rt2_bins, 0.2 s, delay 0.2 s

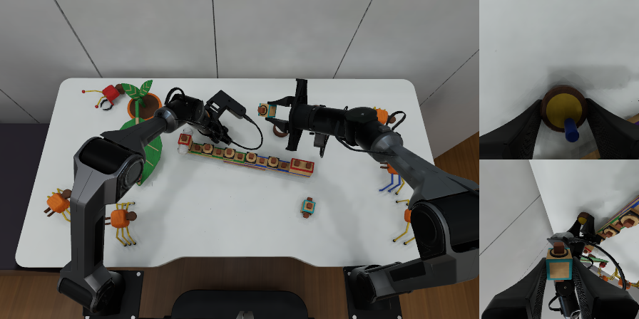R 393 -96 201, 49 70 -53, -80 12 -58, 31. L 436 59 15, 20 -19 -96, -67 -74 0, 52. Camera -1 -1 854, 38 -1 -93, -2 -100 1

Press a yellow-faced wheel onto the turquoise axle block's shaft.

0 137 119 117 126 134 116 255 128 128 128 128 128 128 227
